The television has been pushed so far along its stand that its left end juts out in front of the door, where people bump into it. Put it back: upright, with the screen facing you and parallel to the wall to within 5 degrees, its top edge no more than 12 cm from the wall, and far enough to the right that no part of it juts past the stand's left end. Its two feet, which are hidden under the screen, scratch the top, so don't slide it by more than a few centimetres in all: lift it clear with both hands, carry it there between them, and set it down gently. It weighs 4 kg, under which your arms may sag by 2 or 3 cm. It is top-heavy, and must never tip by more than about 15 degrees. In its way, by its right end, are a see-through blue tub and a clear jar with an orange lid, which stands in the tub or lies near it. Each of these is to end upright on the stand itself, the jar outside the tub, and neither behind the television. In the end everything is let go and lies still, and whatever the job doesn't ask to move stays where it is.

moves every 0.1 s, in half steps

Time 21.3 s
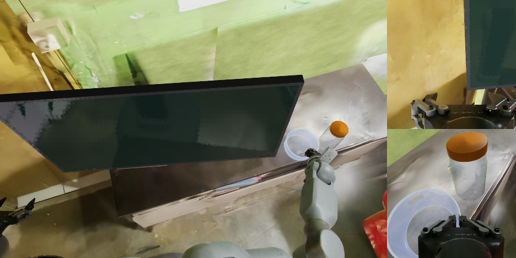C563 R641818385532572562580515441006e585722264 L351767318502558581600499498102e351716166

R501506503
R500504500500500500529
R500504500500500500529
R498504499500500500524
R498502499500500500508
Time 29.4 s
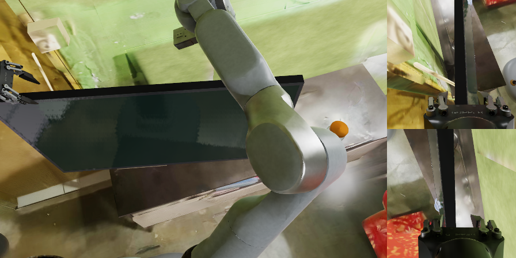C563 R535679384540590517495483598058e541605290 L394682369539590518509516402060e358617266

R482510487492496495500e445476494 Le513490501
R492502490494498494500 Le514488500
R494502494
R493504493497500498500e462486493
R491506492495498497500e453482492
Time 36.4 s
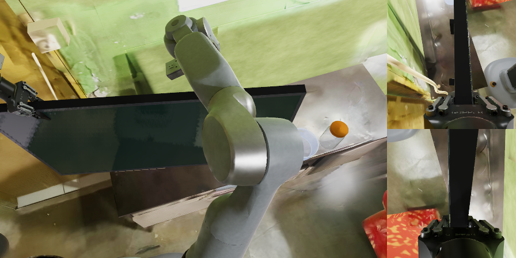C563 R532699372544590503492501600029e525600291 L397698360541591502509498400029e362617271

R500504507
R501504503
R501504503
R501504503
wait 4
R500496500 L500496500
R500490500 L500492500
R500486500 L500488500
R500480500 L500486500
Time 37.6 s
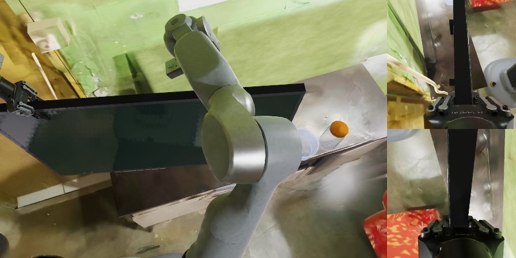C563 R532699373544590502491501600029e525601292 L397698361541591502509498400029e362617271

R500480500 L500488500
R503482499 L502490501
R503484499 L502490501
R502484501 L503492499
R502484501 L503492499
R503484499 L503492499
R503486499 L503494499
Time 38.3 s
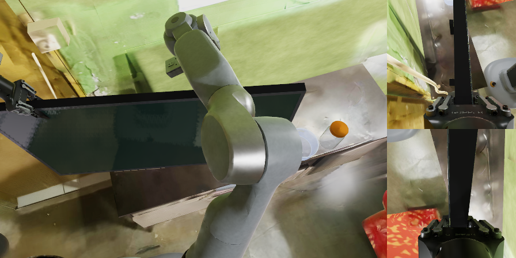C563 R532698373544590502492502600029e525601292 L397697361541591502509498400029e362617271

R502490501
R502492501
R500494500
R500496500
hold
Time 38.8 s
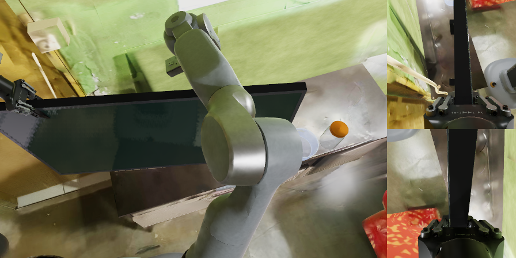C563 R532697373545589502492501600029e525600291 L397696361541591502509498400029e362617271

hold
R499498506 L503500499
R498498511 L504500500
R503496530500494500490 L513500501500494500490
R508498547500488500490 L521500501500490500490
R515496563500488500490 L530498505500488500490
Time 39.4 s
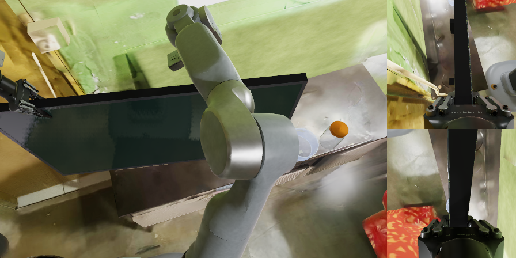C563 R534695380545589505487501599029e525602294 L399696361541591504514498401029e363616270

R518496570499488502490 L535498508500488500490
R516496554499490502490 L530498505500490500490
R519494552501492503490 L536496506500492500490
R500500500500500500490 L500500500500500500490
R500500500500500500490 L500500500500500500490
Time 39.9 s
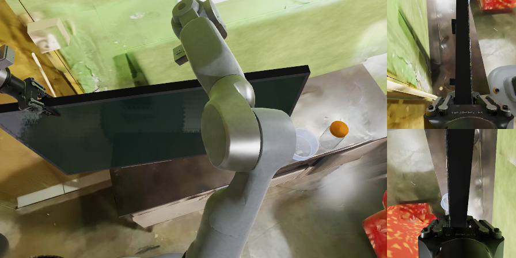C563 R538695385546588507485500599029e525603297 L404695362540592507519499402029e365614269

R492502495 L488502497
R488504485 L488504500
R483504478 L480504497
R483506475 L474504496
R479506473 L468506494
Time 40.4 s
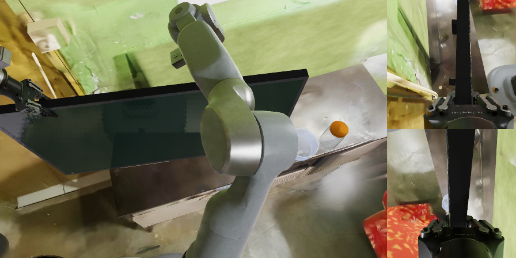C563 R536695381546588507486499599029e525602295 L402696361540591507519499402029e364614269

R481506470 L473506498
R483506471 L474506496
R482506468 L478506498
R481508474 L472504496
R478510475 L475502499
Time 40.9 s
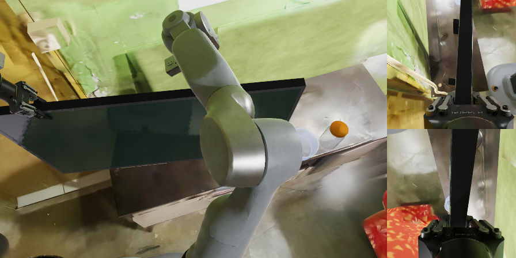C563 R533695376546588508486498599029e525600290 L398696360540592506519498402030e362615267

R481512474 L475504499
R482514472 L481504500
R485514479 L484504499
R491514488 L490504501
R491516492 L492504502
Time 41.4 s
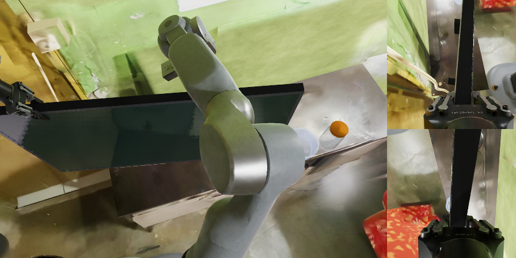C563 R531694373547588508487498599030e525599288 L397696360540592507519499402031e362615267

R493516493 L492504502
R492518497 L491506506500500500490
R490520501494500501490 L491508511500504500490
R490522508493502503490 L491512518502508501490
R492526514493504503490 L492516521502512501490
R494528510493504503490 L492518516501512503490
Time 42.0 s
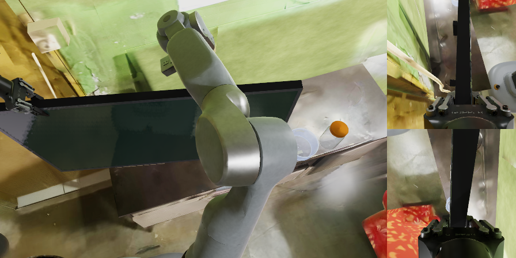C563 R531695376547588507488499599030e523600291 L396696363541591506513500401030e362617270

R493530507495502504490 L492520514499508502490
R494530499495500504514 L494520506498504503514
R494528494495500504508 L493520500498502503508
R495528490493500503506 L495520497498502503507
R495526485492500502500 L499520490
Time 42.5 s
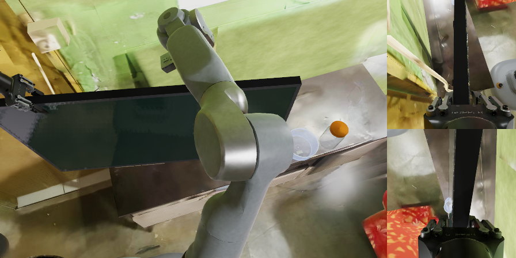C563 R530695378546588507489498599038e523601293 L395696366541591507511502401037e362618272

R496526483492500502500 L497520489494502501500
R496526483493500503500 L497520489494502501500
R500522488 L504520493
R504516493 L509514496
R509514496498500503500 L518512497499500497500
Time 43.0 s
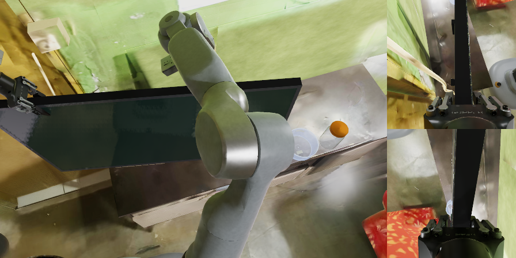C563 R530698377545589505488500599038e523601294 L396698365541591505511501401037e363619273

R514516497 L523510498
R512512496 L519508496498500496500
R509510496499502502500 L515506498
R511508497 L516508501498500496500
R511508497498502503500 L517508499
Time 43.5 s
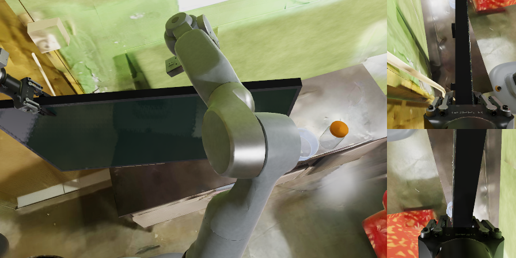C563 R532700376543590504489501599038e526602294 L400700365543590505511500401037e363619273

R511508497 L514508500
R511508497 L517506499499500497500
R511508497499500502500 L518506497
R508508498 L511506497
R507504497e495498497 L507504497
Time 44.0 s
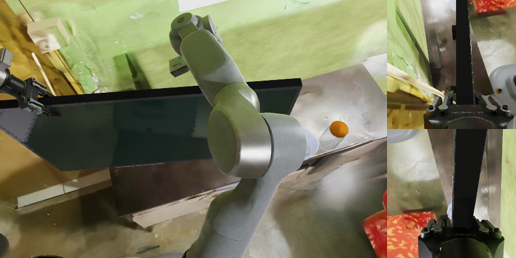C563 R533702376541591504489501599038e527602294 L402700366544590506511501401037e363619274

R504502498e493496496 L504504498
R504502498 L504504498
R504502498 L504504498
R504502498 L504504498
R504502498 L502502497
hold
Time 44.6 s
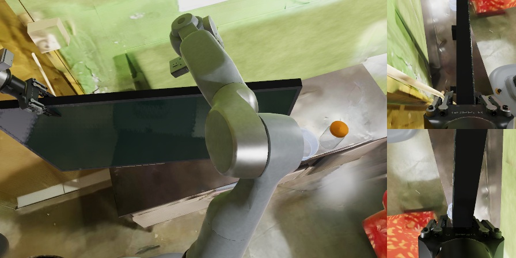C563 R533702376542591503489501599038e527602294 L403701366544589505511500401037e363619274

hold
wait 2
R503494507503502499500 L503500499499502497500
R504490512504504500500 L507500497499504497500
R503488511
R500492507
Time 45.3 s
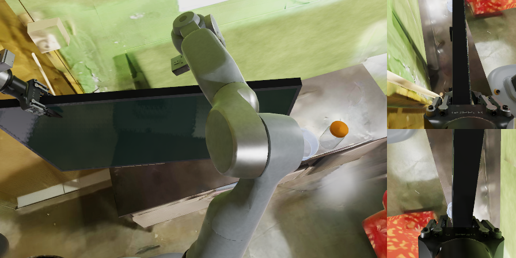C563 R534701377542591504491500600038e527602294 L404701365545589504510499400037e363620274

R498496503
R498498503503500499462 L497500501500502500463
R498498503503500499462 L497500501500502500463
R498498503500500500472 L497500501500500500472
R498498503500498500472 L498500499500500500472
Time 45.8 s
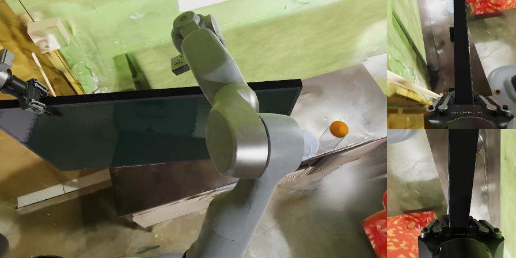C563 R534701377542591504491500600029e527602294 L404701365546589504509499400029e363620274

R498498503500498500472 L498500499500500500472
R498494503 L498498499
R498492503 L498494499
R498488503 L498492499
R498486503 L498488499
R500482504 L500484500
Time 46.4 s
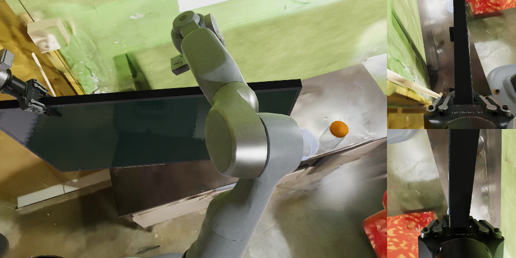C563 R534701376541591503490501600029e526602294 L403701364545589503509499400029e363620274

R501478506 L501482503
R502476508 L501478506
R503474511506500499490 L502476508
R503474514508500498490 L504476509
R503474514508500498490 L504478509
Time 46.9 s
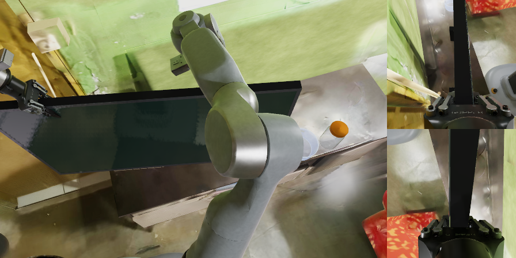C563 R533701375541591502490502600029e526602294 L403700364545589502509497400029e363620275

R505474515506500499490 L504478509
R504476517506500499490 L504478509
R504476517507500497490 L504478509
R500500500500500500490 L500500500500500500490
R500500500 L500500500
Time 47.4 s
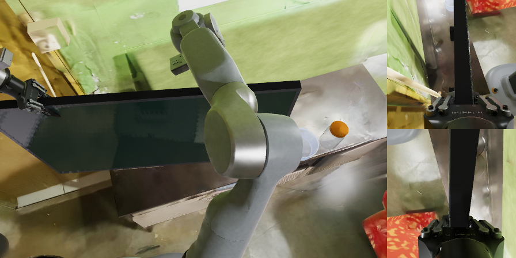C563 R533700376541591502490502600029e526602294 L403700364545589502509498400029e363620274

R500510500
R500508500
R500508500
R500508500
R500508500
R502502501 L502492501
R502494501 L502486501
R500488500 L500482500
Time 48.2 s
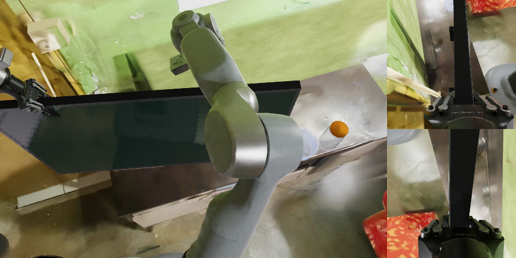C563 R533701376541591502490502600029e526602294 L402700364545589501509497400029e363620275

R500482500 L502478501
R503476502 L502474501
R504472505 L502472504
R505474508 L503478507
R505478508 L503484507
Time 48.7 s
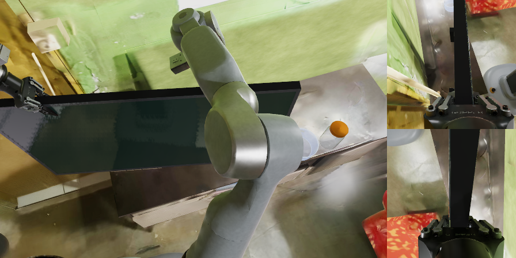C563 R533699375540592501490504599029e526602294 L402697363545589501509496400028e364619275

R505480508 L504488505
R503480507 L504488505
R504484505 L502490504
R502492504 L502496501
R502496501
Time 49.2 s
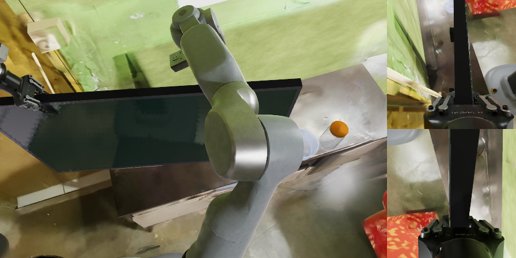C563 R533697376541591502490502600029e526601293 L402696364545589502509498400029e364619274

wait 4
L500500500
hold
R501500506 L502500501
R502500508 L503500499
R505502515500496500490 L506500501500496500490
R506504518 L507500500
R507504523500494500490 L512502500500496500490
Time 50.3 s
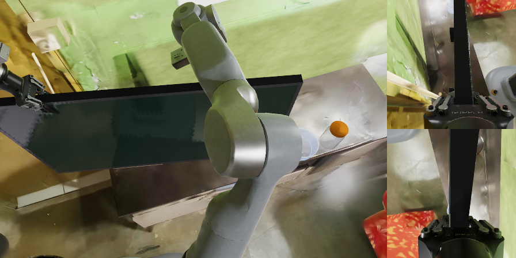C563 R534696378541591503489502599029e526602294 L404695364545589503511498401029e364618274

R509504527500494500490 L513502501500494500490
R513504532500494500490 L518500502500494500490
R514504535500494500490 L520500503499494502490
R516504536500492500490 L521500504499492502490
R516504538502492501490 L524502503500492500490
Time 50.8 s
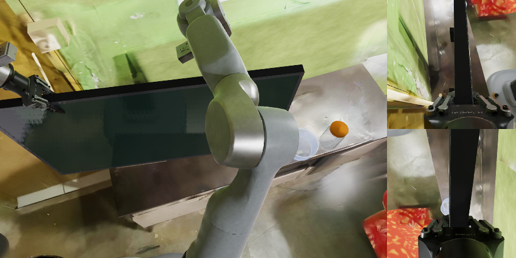C563 R538697386541591505483502598029e527605299 L408695365545589505516498401028e366617273

R516504538502494501490 L524502503500494500490
R517504537501494503490 L525502506502494501490
R518504535501494503490 L526500504502494501490
R520502536502494501490 L527500505500494500490
R519502533 L526500507500494500490e500504504
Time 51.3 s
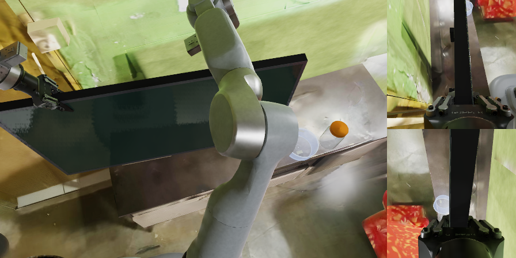C563 R542697394540591508477501597029e528608303 L414695366544589509522499402028e368615273

R521504534502496501490 L529502506e498504503
R521504534502496501490 L530504509503496499490
R522504533502496501490 L530504509502496501490
R525502532502496501490 L532502508502496501490
R526502530502496501490 L534500509502496501490
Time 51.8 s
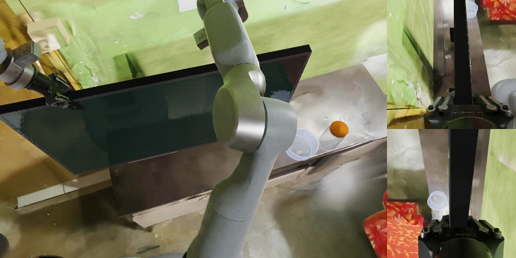C563 R548697402540591511473500596029e529612307 L421696368543590511526500403028e369615274

R525502532 L533500511
R524502529503496502490 L532498513502496501490
R527502529 L532498513
R500500500500500500490 L500500500
R500500500500500500490 L500500500
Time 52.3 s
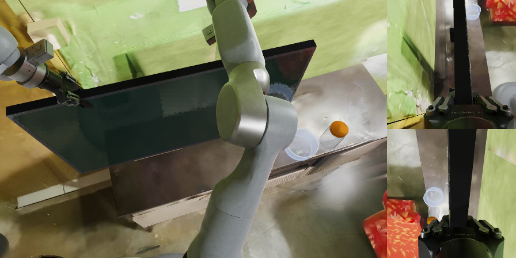C563 R553697406540591512472500596029e531614310 L427696369543590513528500404029e372615275

R486500492 L494500499
R486504489 L493500500
R478502482 L493500500
R472502480 L494498501
R477502488 L500496504
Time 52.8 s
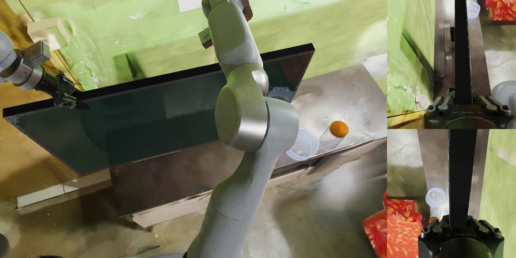C563 R551697403541590512473500596029e530612308 L425696368542590512528500404029e371615274

R480502495e498496496 L501496506
R480502495 L501496506
R480504497 L501496506
R480504497 L501496506
R480500497 L501492506
R480494497 L501490506
R480490497 L503486507
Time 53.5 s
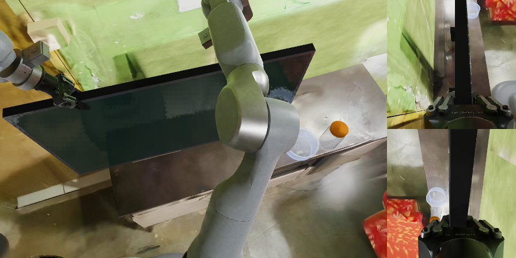C563 R551696403541590512473500596029e530612307 L425696368542590512528500404029e371615274

R479488499 L503486507
R480488502 L502486508
R482488503 L503486507
R485488502 L506486509
R488488504e487496499 L511486509
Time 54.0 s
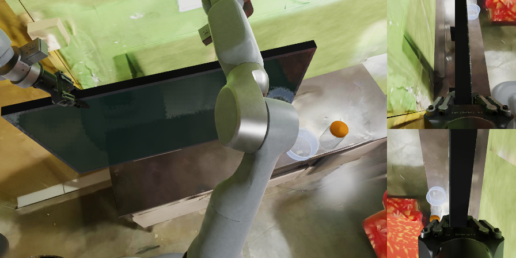C563 R551693403541590512473500596029e530612307 L425694368542590512528500404029e371614274

R493494507e490498501 L514490511
R497498508 L519494512
R499504509 L520496513
R502506508 L523498512
R504506509 L523498512
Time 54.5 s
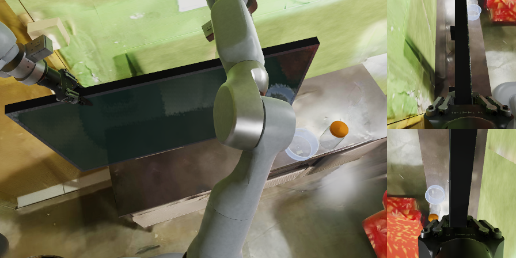C563 R554692405541590512472500596029e529613308 L428693370542590513528500404029e374614275

R504506509 L523496512
R504504509 L523496512
R505504510501498503490 L524496510
R505504510 L526498511
R505506510 L526498511
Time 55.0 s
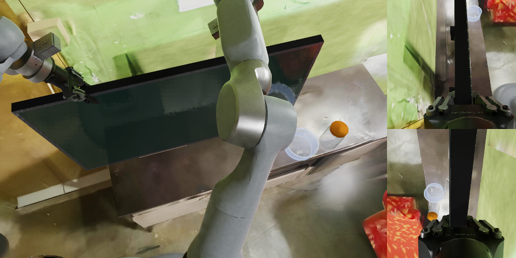C563 R558692408541590513472499596029e531614310 L432693372542590513528500404029e376614277

R503506511 L523498512
R503504511 L523496512
R504504512 L524496510501498498490
R504504512 L524496510
R504504512501498503490 L524496510
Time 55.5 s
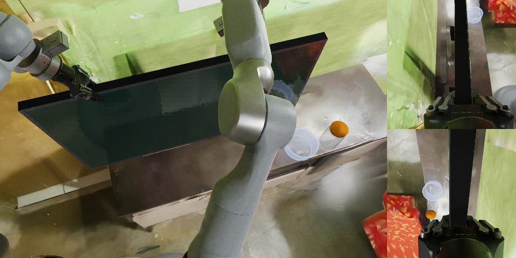C563 R561692410541590513471499596029e531617312 L436693374541590513529500404029e379615279

R503504511 L521496511
R497504508 L516496508
R496504507 L515498510
R497504508 L516498508
R497504508 L516496508
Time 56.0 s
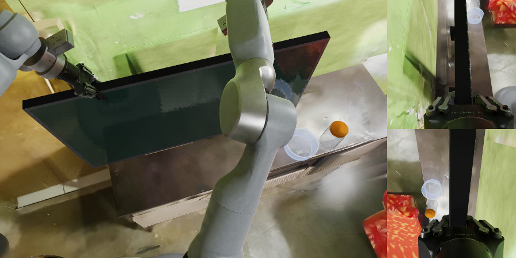C563 R564692412541590513471499596029e532618313 L438693375541590513529501404029e381616280

R496504507 L515496507e497508508
R495504508 L514496508e497508508
R493504507 L512496507
R490504505 L508496505
R489504503 L507496504
